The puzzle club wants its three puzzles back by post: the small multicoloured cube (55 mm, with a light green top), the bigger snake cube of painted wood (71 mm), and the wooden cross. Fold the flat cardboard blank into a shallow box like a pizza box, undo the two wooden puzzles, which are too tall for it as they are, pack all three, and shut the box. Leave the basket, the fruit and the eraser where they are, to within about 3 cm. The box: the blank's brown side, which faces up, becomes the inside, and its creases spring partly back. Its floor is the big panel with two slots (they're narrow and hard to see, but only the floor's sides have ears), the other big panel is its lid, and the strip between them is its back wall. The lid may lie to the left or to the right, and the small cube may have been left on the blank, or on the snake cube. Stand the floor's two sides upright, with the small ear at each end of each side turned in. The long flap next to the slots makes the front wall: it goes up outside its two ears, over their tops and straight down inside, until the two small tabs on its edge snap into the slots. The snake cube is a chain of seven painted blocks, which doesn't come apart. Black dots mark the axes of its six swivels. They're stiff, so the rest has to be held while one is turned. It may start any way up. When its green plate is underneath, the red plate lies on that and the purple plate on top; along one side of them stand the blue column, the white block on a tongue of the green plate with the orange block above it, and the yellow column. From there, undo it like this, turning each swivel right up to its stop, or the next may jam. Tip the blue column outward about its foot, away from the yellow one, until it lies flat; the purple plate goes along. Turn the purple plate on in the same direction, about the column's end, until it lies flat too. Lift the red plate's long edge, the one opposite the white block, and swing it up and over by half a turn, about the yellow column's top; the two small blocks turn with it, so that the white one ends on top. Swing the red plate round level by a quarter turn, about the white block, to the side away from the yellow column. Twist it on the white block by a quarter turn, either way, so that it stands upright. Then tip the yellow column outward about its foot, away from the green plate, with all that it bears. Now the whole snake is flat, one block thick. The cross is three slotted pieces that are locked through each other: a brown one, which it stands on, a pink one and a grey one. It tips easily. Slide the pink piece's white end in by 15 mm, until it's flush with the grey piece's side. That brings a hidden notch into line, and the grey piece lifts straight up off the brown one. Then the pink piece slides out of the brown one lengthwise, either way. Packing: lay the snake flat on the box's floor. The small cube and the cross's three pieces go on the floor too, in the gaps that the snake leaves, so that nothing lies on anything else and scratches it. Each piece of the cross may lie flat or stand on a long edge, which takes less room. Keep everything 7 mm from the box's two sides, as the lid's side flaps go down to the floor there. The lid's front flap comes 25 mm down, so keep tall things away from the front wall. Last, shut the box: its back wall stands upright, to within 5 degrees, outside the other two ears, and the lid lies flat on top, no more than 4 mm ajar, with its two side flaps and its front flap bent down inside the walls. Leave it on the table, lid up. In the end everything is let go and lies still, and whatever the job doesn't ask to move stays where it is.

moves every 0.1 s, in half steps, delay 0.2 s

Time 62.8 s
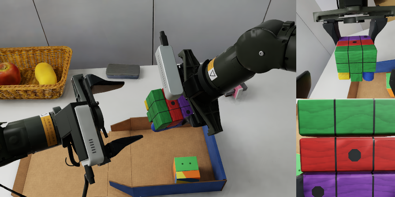C548 R512604337456586525468459585071 L494594326588516544532549419099

R494470498506498506490 L502500496
R496470498506498506490 L502502496
R496472498506498506490 L502500498
R496476500504500506490
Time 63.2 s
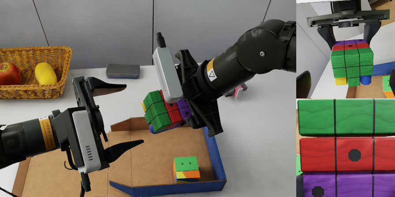C548 R512603336455586525467458585071 L494594325589515543531549419099

R496486500
R498492500
hold
hold
